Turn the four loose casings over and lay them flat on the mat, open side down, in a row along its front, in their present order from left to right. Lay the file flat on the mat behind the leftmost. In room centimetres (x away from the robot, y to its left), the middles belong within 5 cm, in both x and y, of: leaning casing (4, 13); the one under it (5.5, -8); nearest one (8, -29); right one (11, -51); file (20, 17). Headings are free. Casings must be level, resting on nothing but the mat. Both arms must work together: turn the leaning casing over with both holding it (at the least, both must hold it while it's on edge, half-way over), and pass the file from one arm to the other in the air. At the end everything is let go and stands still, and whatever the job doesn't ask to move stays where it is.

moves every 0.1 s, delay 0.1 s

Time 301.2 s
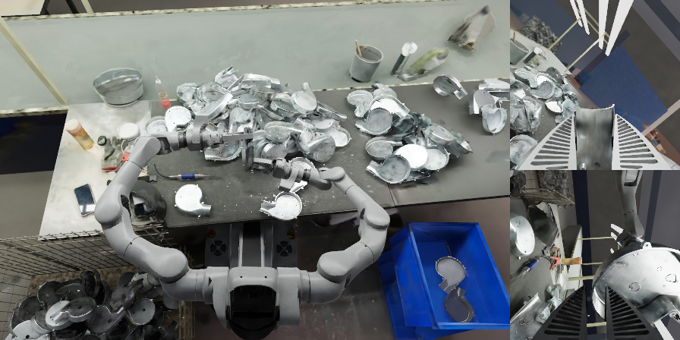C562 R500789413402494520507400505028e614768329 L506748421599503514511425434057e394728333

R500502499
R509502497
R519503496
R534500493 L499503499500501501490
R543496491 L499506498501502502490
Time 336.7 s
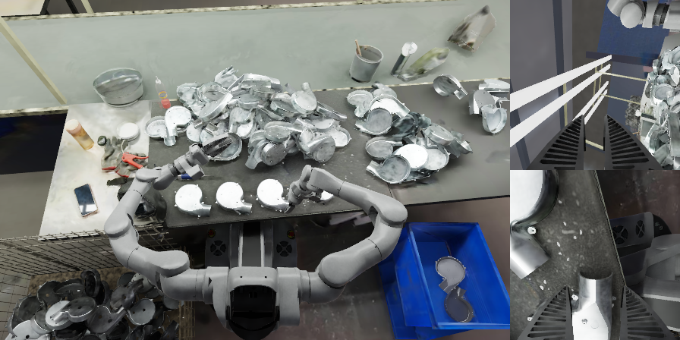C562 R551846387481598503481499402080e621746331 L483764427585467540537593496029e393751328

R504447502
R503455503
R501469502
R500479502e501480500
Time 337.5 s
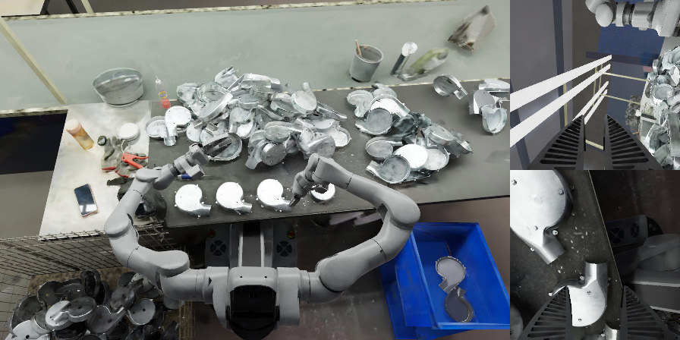C562 R553826388481598504480500402080e623735330 L483764427585467540537593496029e393751328

R498499499
R498499499
hold
hold
hold
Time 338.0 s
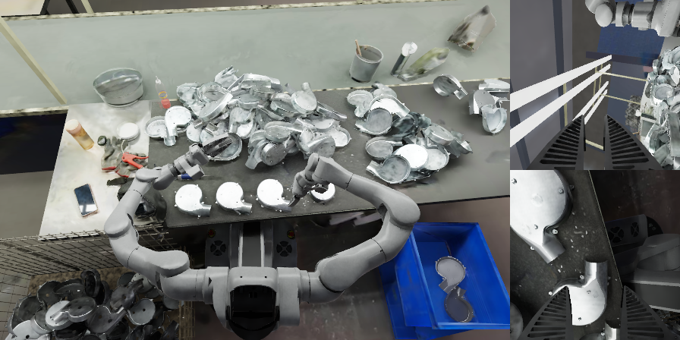C562 R552826388481598504480500402080e623735330 L483764427585467540537593496029e393751328

hold
hold
hold
hold
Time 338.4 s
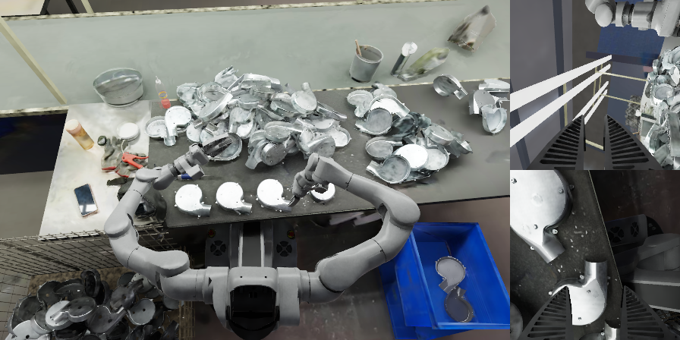C562 R552826388481598504480500402080e623735331 L483764427585467540537593496029e393751328

hold
hold
hold
hold
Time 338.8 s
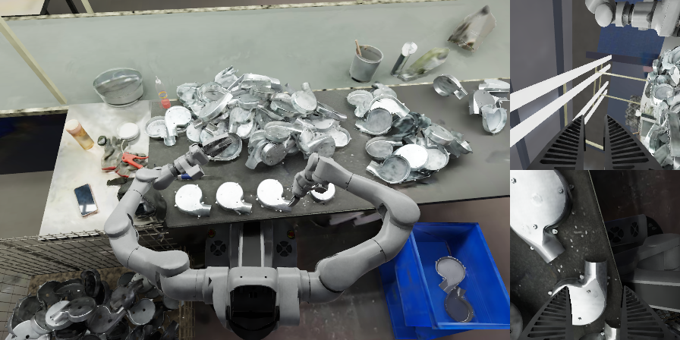C562 R552826388481598504480500402080e623735331 L483764427585467540537593496029e393751328

hold
hold
hold
hold
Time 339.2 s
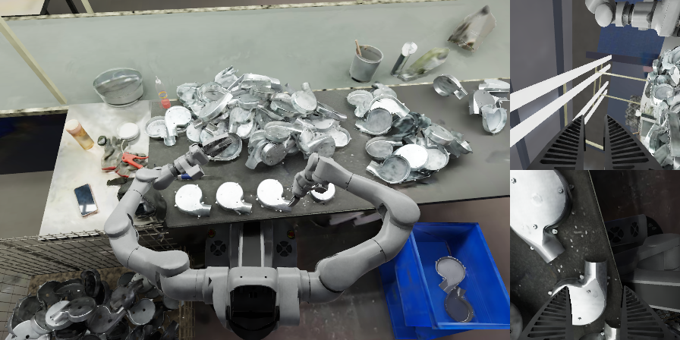C562 R552826388481598504480500402080e623735331 L483764427585467540537593496029e393751328

done
